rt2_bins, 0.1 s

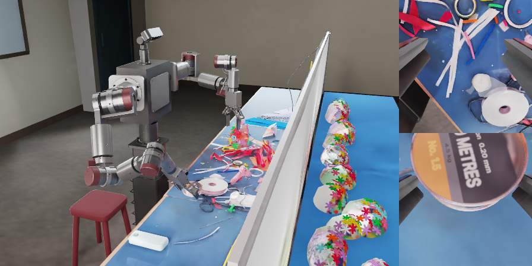R 325 -367 98, 14 58 -80, 94 -34 -8, 80. L 375 154 234, 1 1 -100, 86 -52 0, 66. Camera 842 -1681 888, -32 88 -34, 94 34 0

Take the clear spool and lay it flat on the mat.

0 126 119 131 126 123 131 54 128 128 128 128 128 128 51
